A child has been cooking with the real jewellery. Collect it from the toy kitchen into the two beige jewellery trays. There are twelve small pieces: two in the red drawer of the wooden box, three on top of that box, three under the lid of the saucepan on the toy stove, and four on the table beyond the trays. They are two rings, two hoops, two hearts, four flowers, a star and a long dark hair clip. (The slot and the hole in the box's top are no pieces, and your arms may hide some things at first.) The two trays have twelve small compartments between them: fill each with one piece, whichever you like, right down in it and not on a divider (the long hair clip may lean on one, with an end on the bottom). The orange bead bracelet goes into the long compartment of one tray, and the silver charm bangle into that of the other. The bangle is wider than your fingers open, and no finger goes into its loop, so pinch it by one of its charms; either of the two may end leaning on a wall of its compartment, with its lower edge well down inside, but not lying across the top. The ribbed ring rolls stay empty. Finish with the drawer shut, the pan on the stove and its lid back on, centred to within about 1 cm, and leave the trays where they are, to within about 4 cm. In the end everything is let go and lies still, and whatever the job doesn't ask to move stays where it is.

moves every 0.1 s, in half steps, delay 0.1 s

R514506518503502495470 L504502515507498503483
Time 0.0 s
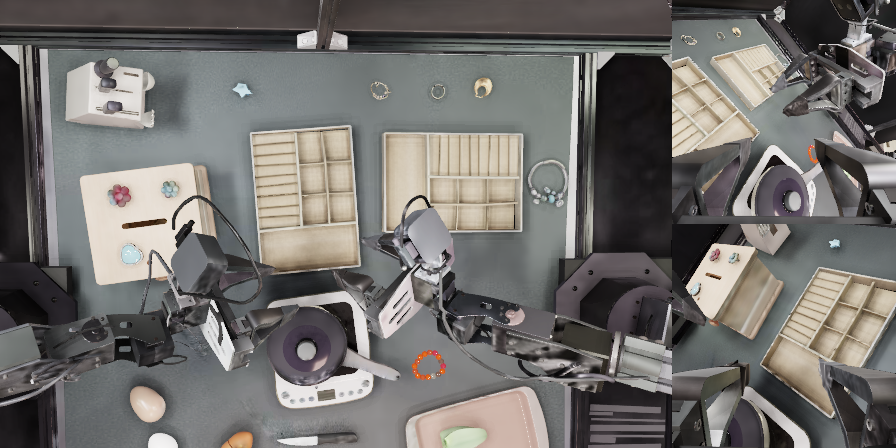C596 R521677225431566530432454443055 L501665218585550516452562562055

R526512535504506491470 L509500531513496506483
R541518553507510486483 L514498549520494510490
R551520560508510484500 L518492560524494510500
R554516559508510484500 L518492560524494510500
R557514556508510484500 L517494561523494513500
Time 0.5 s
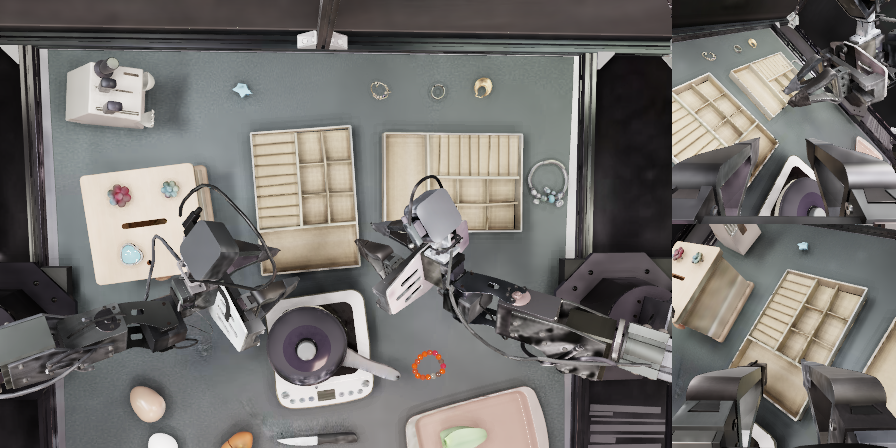C596 R528682233439571535425463445026 L502668226580554525445550567039

R560514556508510484500 L516494563524494514500
R564516555506508483500 L513496564522494515500
R542506538503506488500 L512490544514496509500
R544506532503506488500 L509492542513496511500
R553510532502506486500 L510494549516496512500
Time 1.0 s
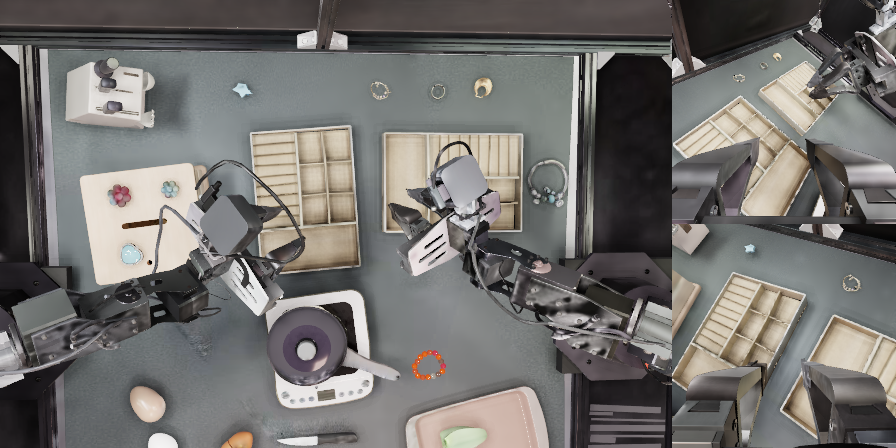C596 R540686244451577541418475449026 L504670237572560536438532572039

R565512540502508483500 L507496559517496515500
R573514542501508480500 L505498563517498519500
R574512536501506480500 L503498563516498521500
R569512531500506482500 L504498555515498519500
R572512526497506483500 L500502555513498520500
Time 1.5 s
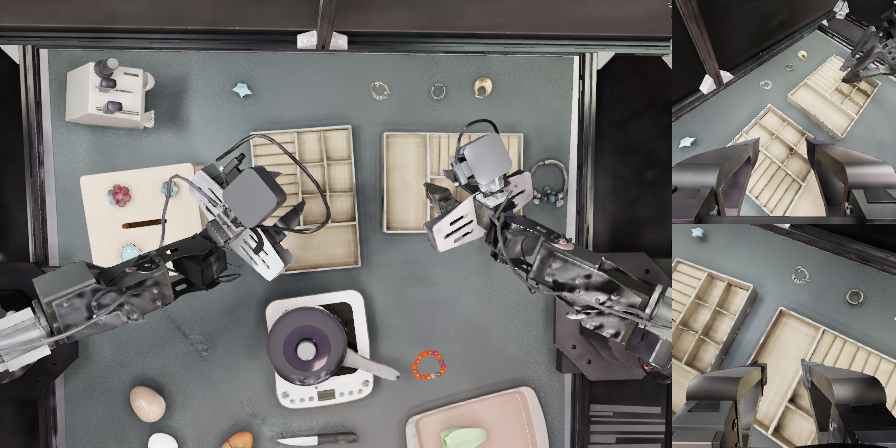C596 R554690251465583543413488452026 L503673249560566544433512574039

R575512523493506481500 L499502557514500522500
R568510520495506482500 L499500553511500519500
R571508514493506483500 L497502552509500522500
R576508508491504482500 L497504552508502524500
R565506507492504485500 L496502545507502519500
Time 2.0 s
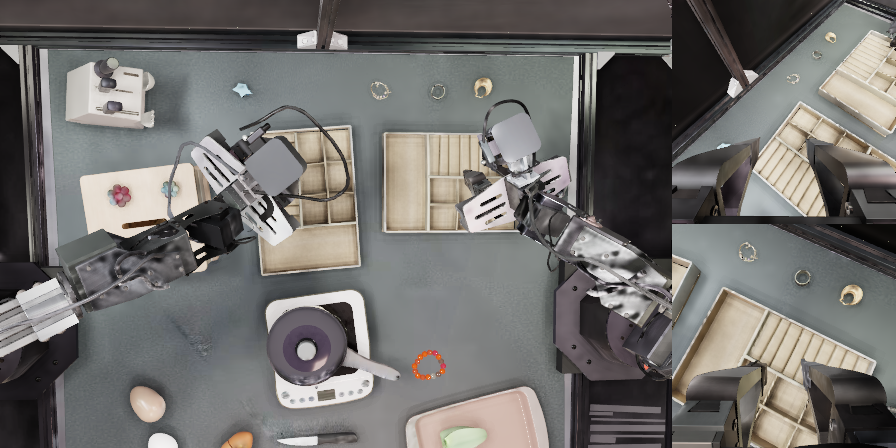C596 R570694255480589540411500455026 L502678260547574549434492575039

R568504502492504485500 L493502546506504520500
R572506497488502483500 L492506549504506524500
R561504498490502489500 L494502539504504520500
R564506491486504489500 L493504541501506521500
R570506485484502488500 L491506542499510524500
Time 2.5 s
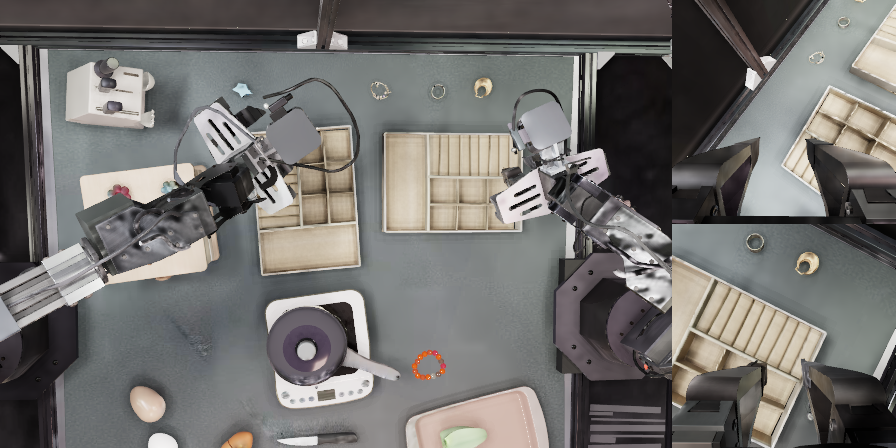C596 R583695255491594534410507456026 L498684268534581549440478577039

R554504489487502489500 L494502535498508517500
R555508482486502491500 L492502536497508516500
R561514474482498491500 L491508538494512522500
R547512481486500493500 L495500529498508514500
R547518476485502495500 L493502528495510515500
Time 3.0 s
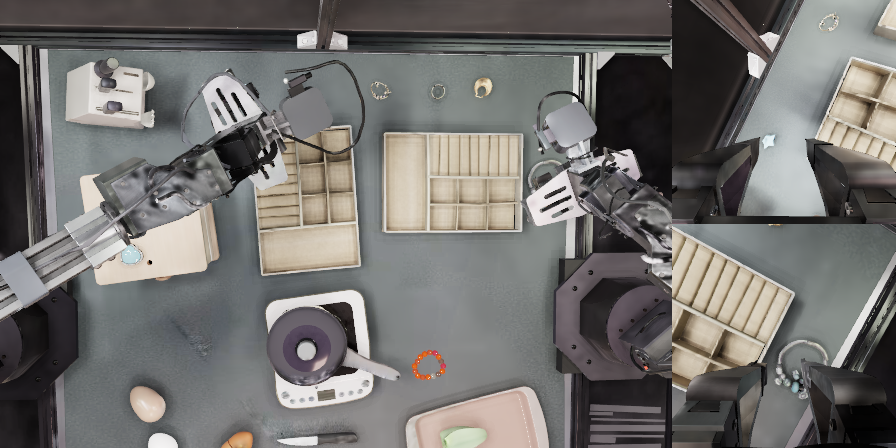C596 R598697251499598521411509455026 L495690275519588542455470584039

R551524467480498495500 L492506530491516518500
R541518475484500497500 L495500524494510513500
R539524470483502498500 L490502526492510512500
R539530461480498499500 L492504525489518514500
R533524469485500499500 L496498522491514509500
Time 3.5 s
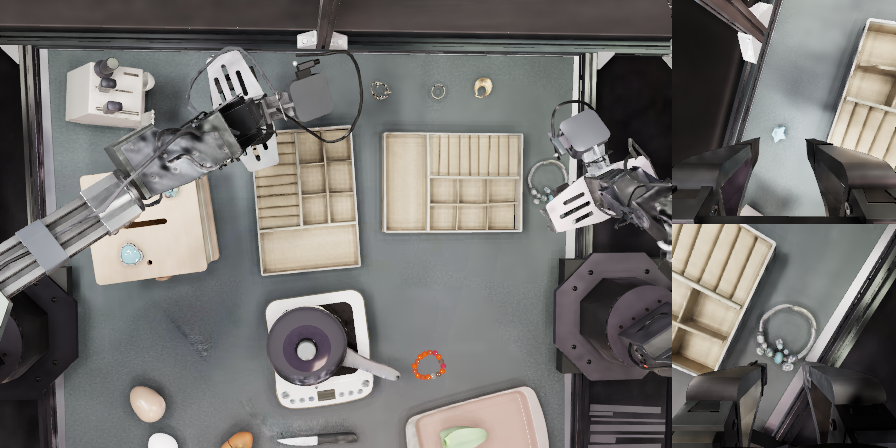C596 R607702244502600508412506453026 L491696279510594533470471591039

R526518475487500500500 L493500523489514508500
R521518475486498502500 L491504522484520510500
R515514483490500502500 L490510522480526513500
R507508490 L490506522480524508500
R500504496 L497496516487516505500
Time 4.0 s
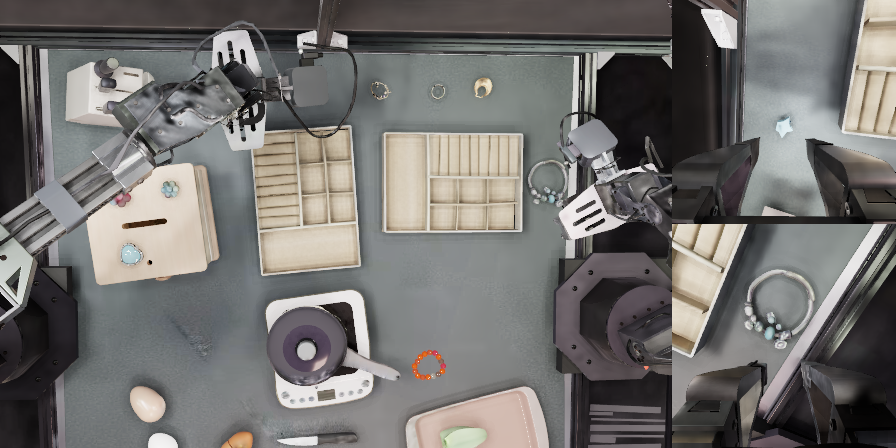C596 R612705240502600500412502452026 L487702283502598518490482598039

R500504496 L499492515488514501500
L502492510489516499500
R499502497 L504490511490516497500
L503490512490514497500
L504486511495508497500
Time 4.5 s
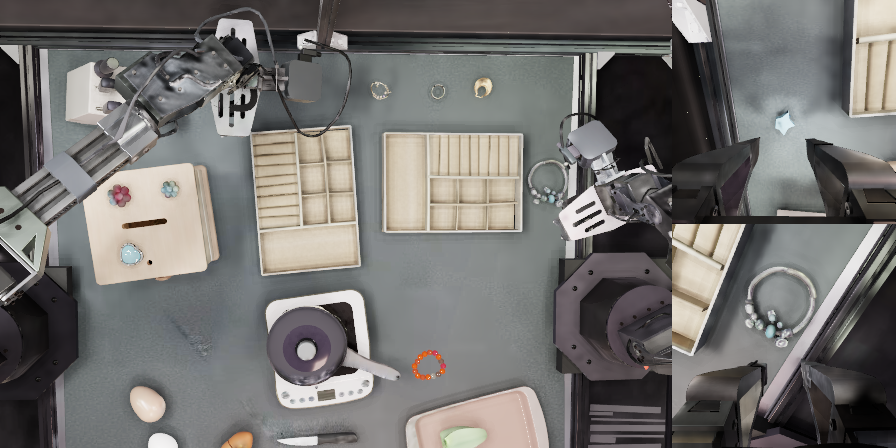C596 R612705239502600499412501452026 L484706284499600506504494600039

L504486511495508497500
L504486511493514497500
L504484511495510496500
L506478510500502496500
L510476507503500495500
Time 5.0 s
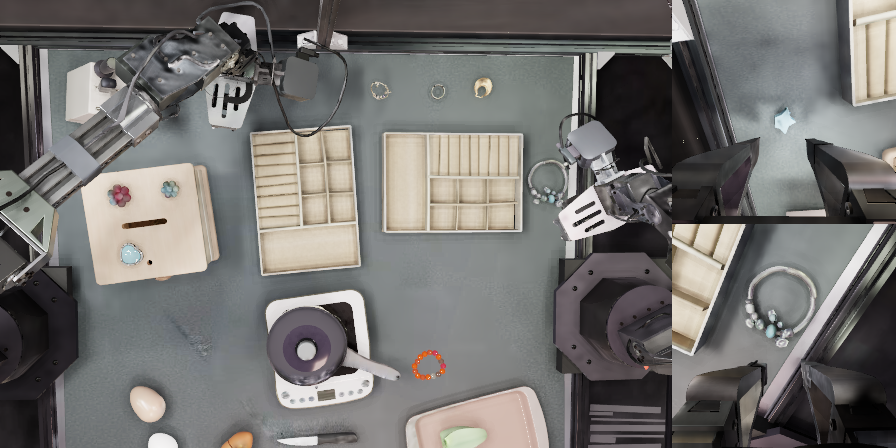C596 R612706239502600499412501452026 L483708285497600499512501599039

L513476506503500495500
L513476506503500493500
L510476507503500493500
L510478507504500495500
L508478506504500495500
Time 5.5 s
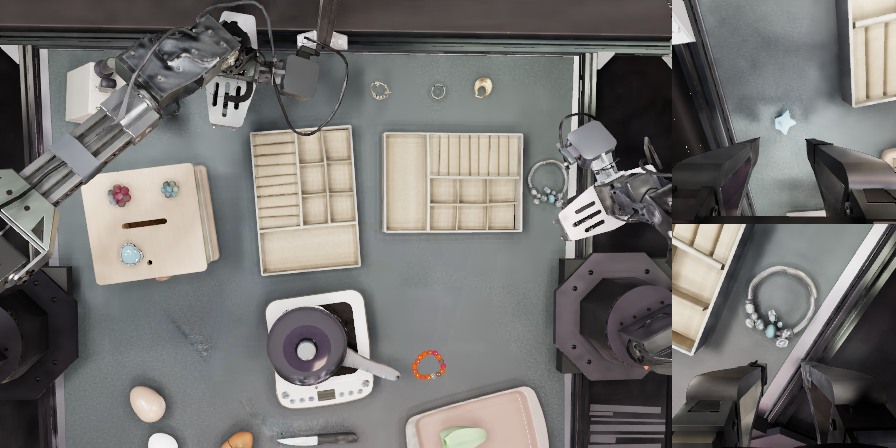C596 R612706239502600499412501452026 L483708285498600498513502599039

L505482504
L504486502
L502492501
hold
hold
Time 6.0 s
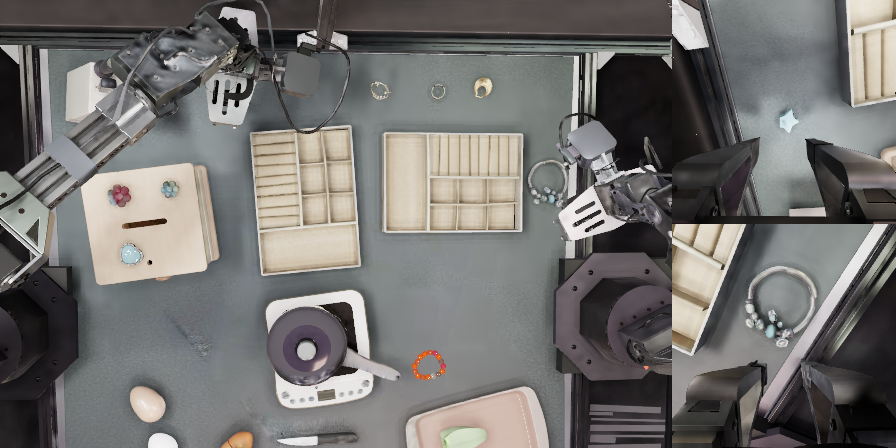C596 R612706239502600499412501452026 L484705285500600500513500599039

hold
hold
R497516501 L503520499
R497532501 L503538499
R496540500 L503550499
R496538500 L498560495
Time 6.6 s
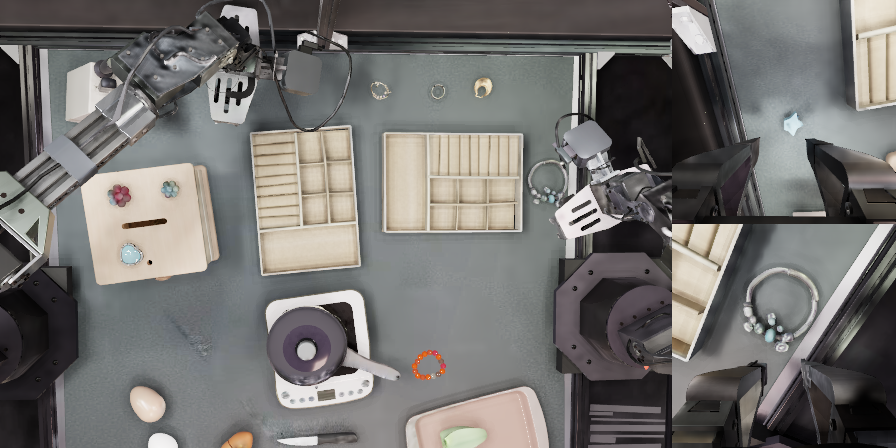C596 R612709240502600499412501452026 L485706287502600502513498599039

R496526498 L495550493496500505500
R499522497 L493546492496500505500
R499520497 L491544491496500505500
R497520496 L491544491496500505500
R498514495 L491536491496500505500
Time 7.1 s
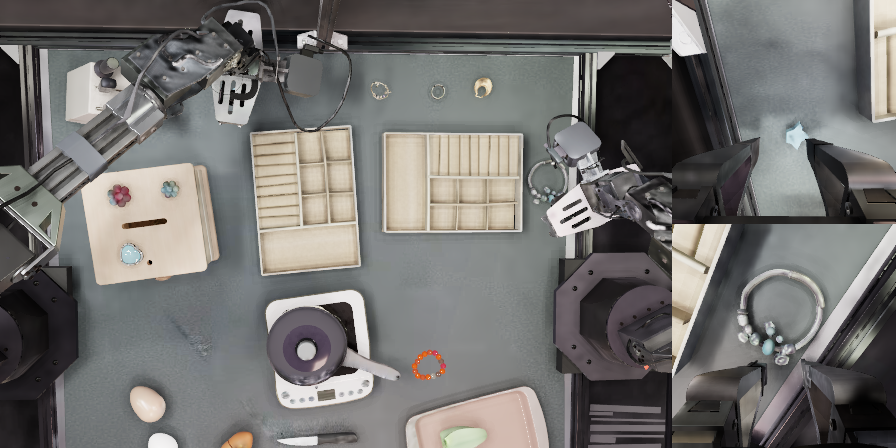C596 R611714240502600499413501452026 L486712287502600502513497599039

R500510496 L491536491496500505500
R500510496 L488540488495500506500
R498510495 L488542488495500506500
R497512496 L486546487493500505500
R499516497 L486550487493500505500
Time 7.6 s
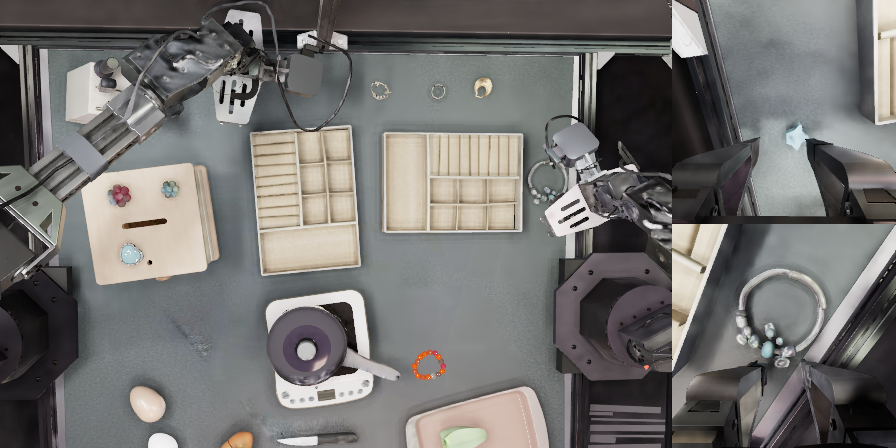C596 R611715240502600499413501452026 L486712287503600503513496599039

R500518496 L485552484495500506500
R500518496 L485550484495500506500
R500500500 L500500500500500500500
hold
L499506497
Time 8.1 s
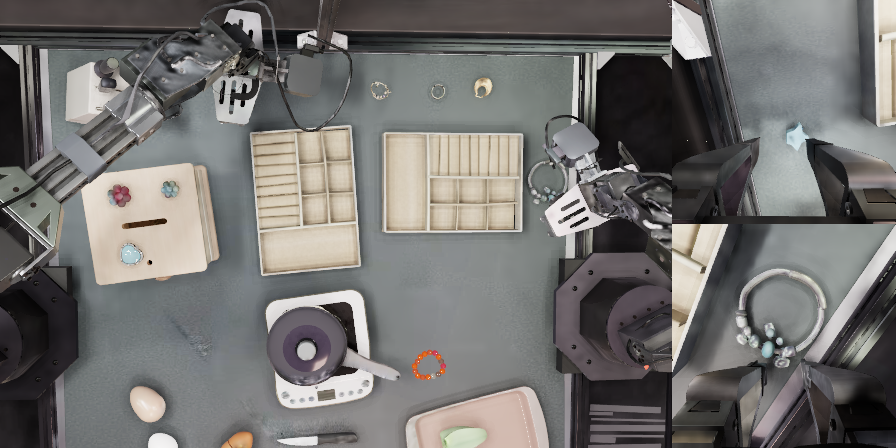C596 R611715240502600499413501452026 L487712288504600504512495599039

R502500496 L498506499
R502498496 L498508499
R502498496 L498508499
L498508499
L498508499
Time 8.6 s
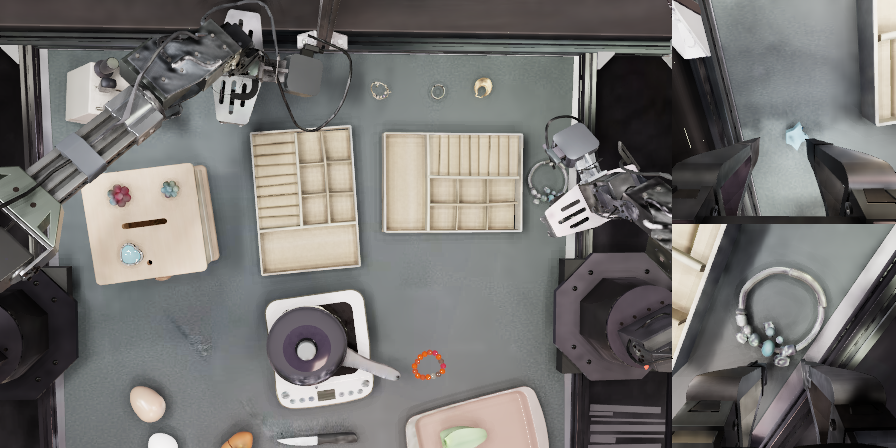C596 R612715240502600499412501452026 L487712287504600504512496599039

L501508498
L501508498
L498506499
L498506499
L498506499
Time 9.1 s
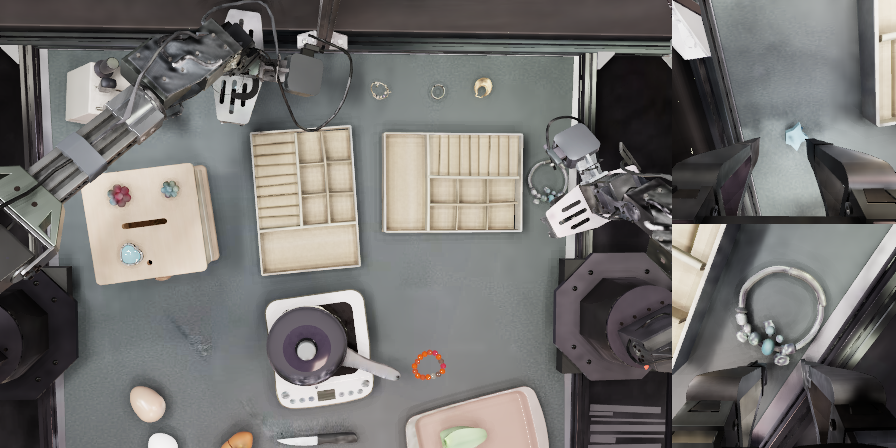C596 R612715239502600499412501452026 L487712288504600504512496599039

L497506496
R497498496 L500504491496500505506
R495498493 L499504484491500509506
R495498491 L498506486492500507500
R495498496 L501502489
R497502496 L505492498
R497506496 L507490499
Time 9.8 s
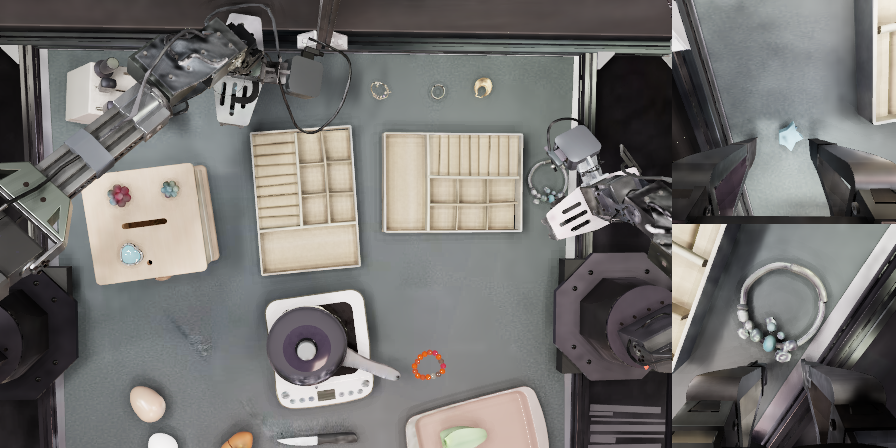C596 R612714239502600499412501452026 L485714286499600499512501599044

R496504498500500500474 L507492499
R497504496498500499474 L505492498
R497504496498498499487 L503494499
R497504496 L502494501
R496502498 L502494501
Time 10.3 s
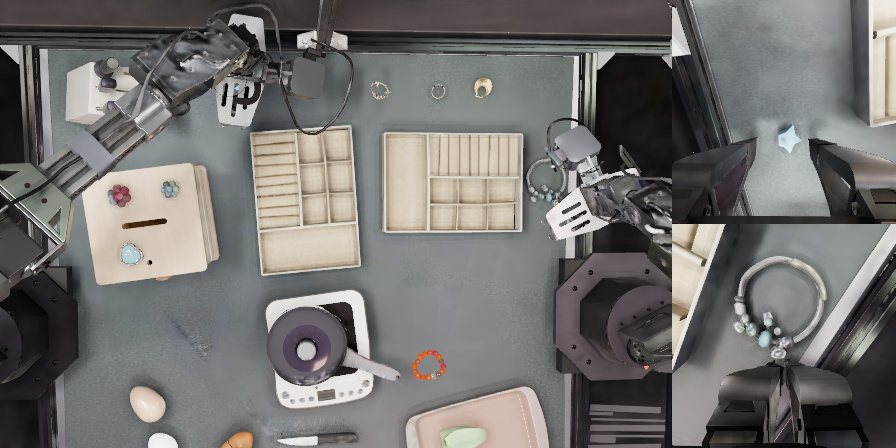C596 R612715239501600499412501453000 L486713286499600499513501599044

L501494503
L502500501
L502508501
L502512501
L498520499
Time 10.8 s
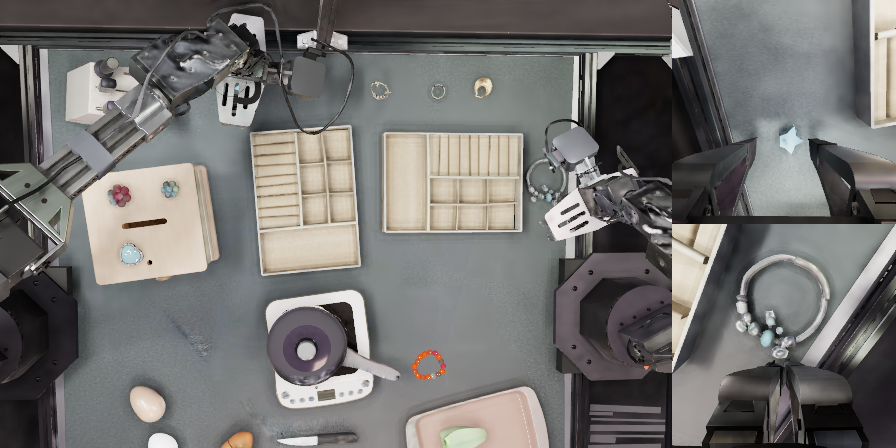C596 R611715238502600499412501452000 L486713286500600500513500599044

R498482499 L496522498
R500466500 L494522495
R497456507 L492522494
R496458509 L492522494
R496464509 L493522492
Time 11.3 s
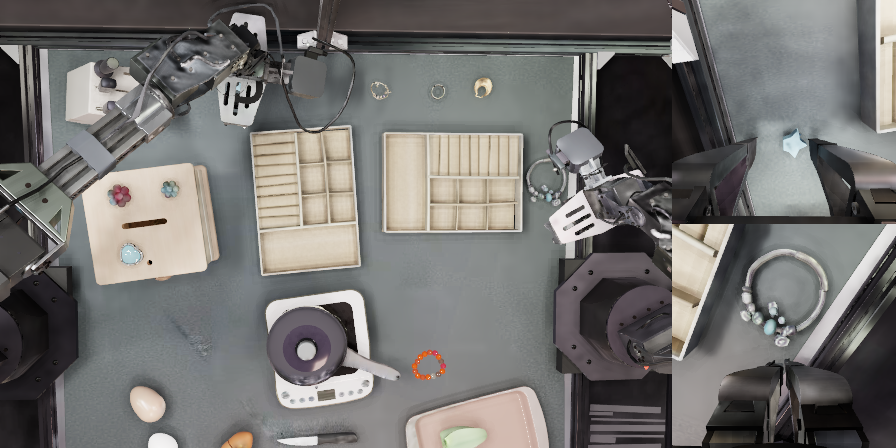C596 R612711237503600497413501451000 L487714287501600501513498599044

R496470509 L490522493
R497474512 L490522493
R497476512 L490522493
R497476512 L490522493
R497480512 L490522493
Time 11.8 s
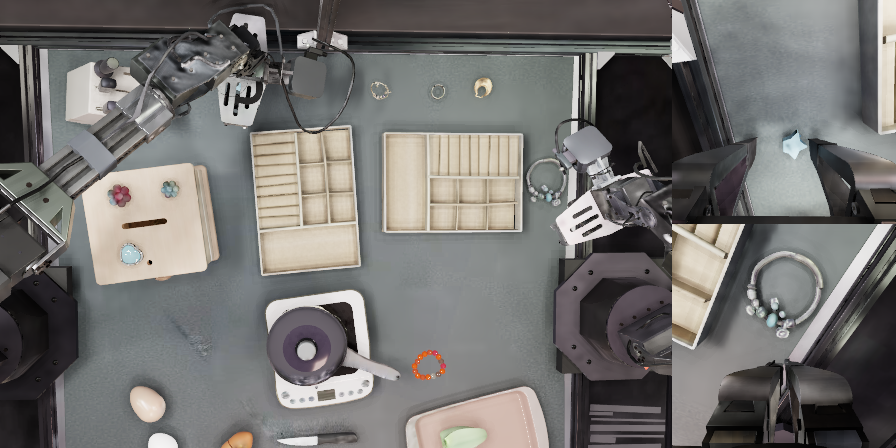C596 R612706237503600497413501451000 L487715286501600501513499599044

R497486512 L492518494
R497490510 L494518495
R496492509 L494516495
R496492509 L495516496
R497492510 L494516495
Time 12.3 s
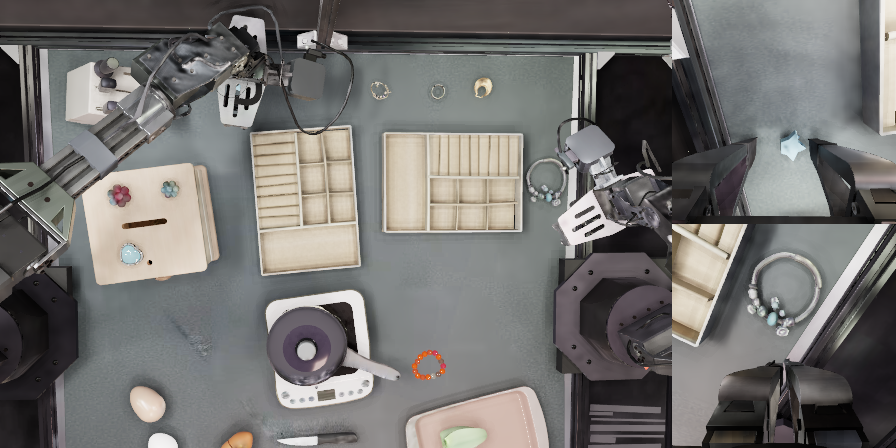C596 R612705237503600497413501451000 L487716286501600501513499599044

R499494506 L494516495
R498498504 L494516495
L494516495
L494516495
L494516495
R495506506502508501528 L494514495496500503460
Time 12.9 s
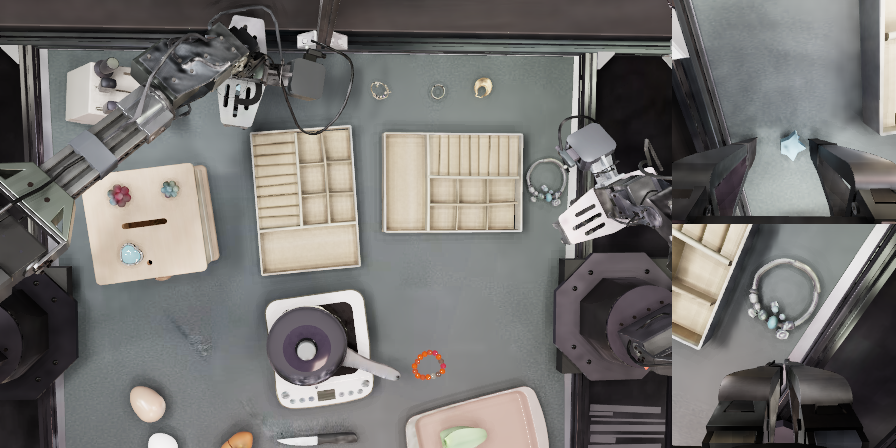C596 R611704238502600498413501451000 L487716286501600501513499599044

R491514509502514501528 L495514496498500504460
R489524508500512500519 L495514496498500504470
R491530505500508500500 L496512494496500503488
R495532502 L495512496496500503487
R499536497 L495512496496500503487
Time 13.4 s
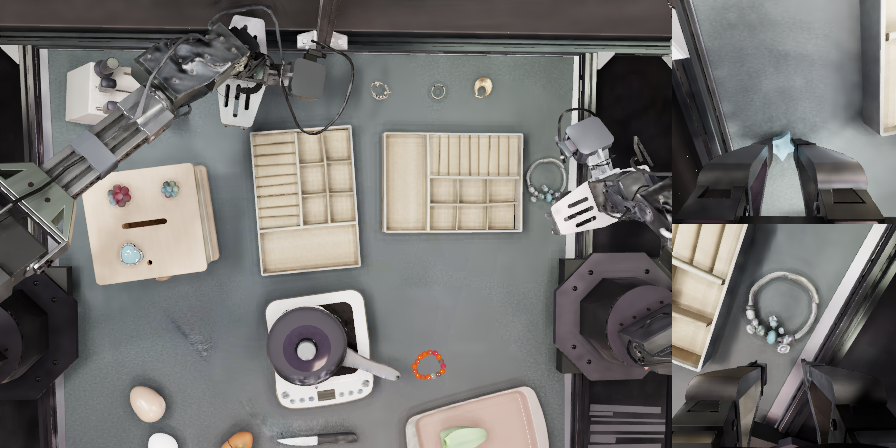C596 R609707241501600500409501459027 L487716286501600501512499599014

R502528492 L496514494
R504518487 L498512495
R505512485 L498490495
R505510485 L497468496
R505510485 L501466498
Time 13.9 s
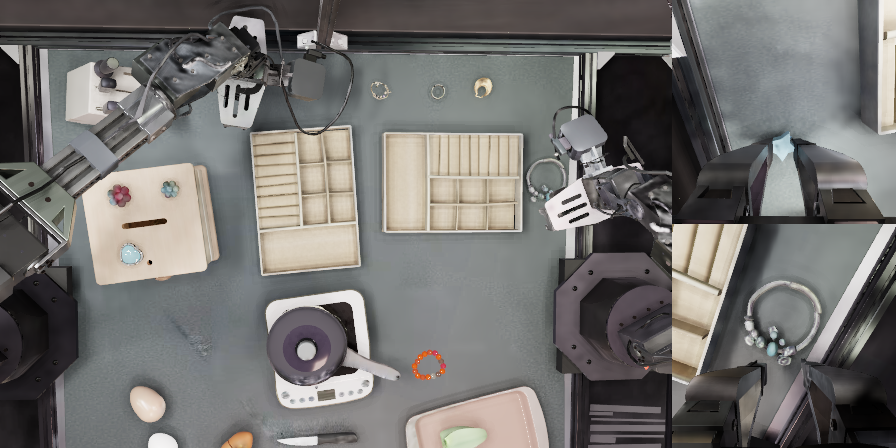C596 R609710242500600501409501459027 L486716285499600500512500599014

R504508487 L506452505
R505506489 L507444508504500495490
R503504493 L509438509505500494490
R502502496 L509446509504500495490
R501508498 L512458508504500495490
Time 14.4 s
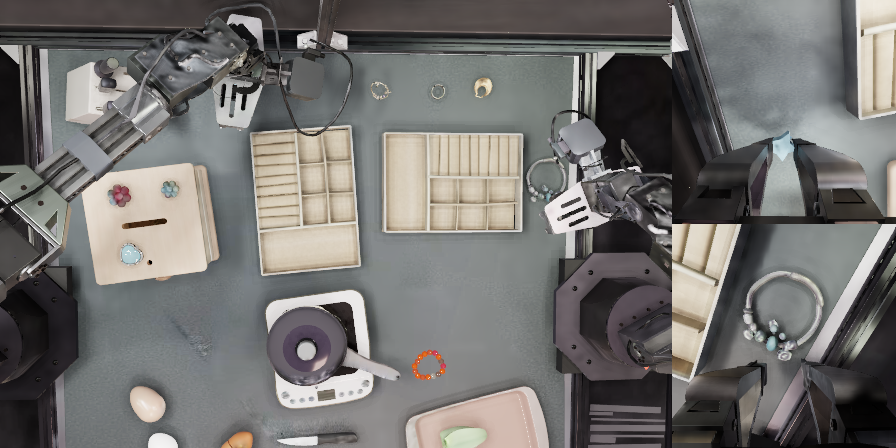C596 R609711240501600500409501459027 L485711284498600498512503599014

R500514500 L509468509504500495490
R500516500 L510472507504500495490
R500512500 L509472509504500495490
R500510500 L509474509504500495490
R501510498 L509472509505500494490
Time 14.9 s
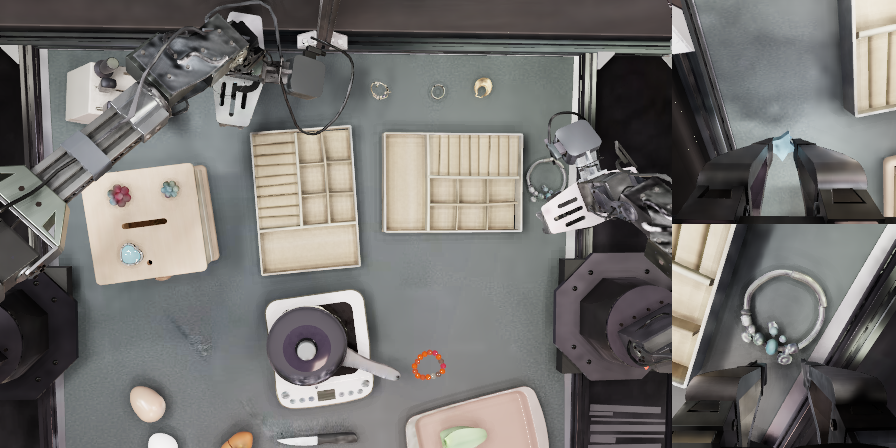C596 R609714240501600499409501459027 L485709285498600498512503599014

R500510500 L508480506504500495490
R501510498 L505488503
R500508500 L504494502
hold
hold
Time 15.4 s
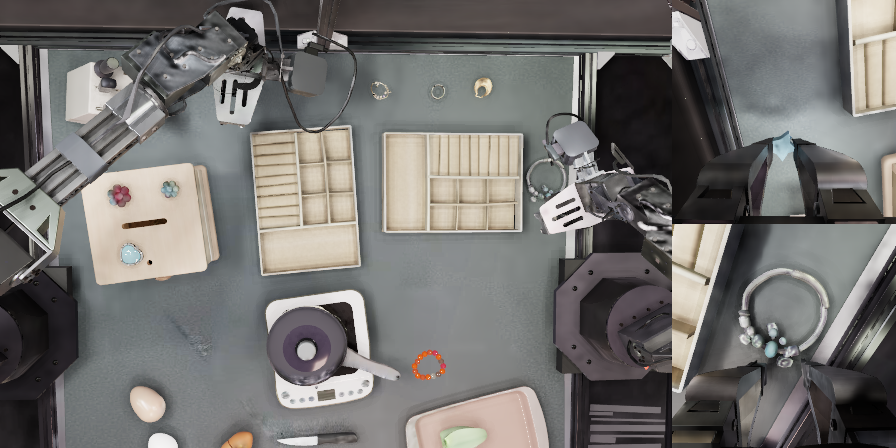C596 R610715240501600499409501459027 L487706285500600499512501599014

hold
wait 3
R500502500500500500473 L512498484500498500490
R499502502500500500473 L525496467500494500490
R504502502501500498486 L540496444500494500490
R505502503501500498488 L546496431499492502490
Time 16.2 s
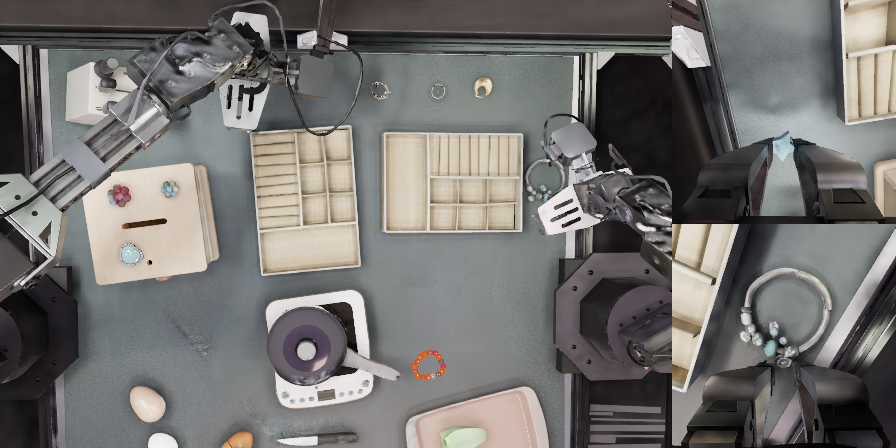C596 R609715239501600499409501458013 L490705283500600500509500600014

R506504501499500497488 L541500433499492502490
R505502503500500500488 L540498435498492504490
R505502503 L538500434498492504490
R505502503 L537500438498492504490
R505502503 L541498438499492502490
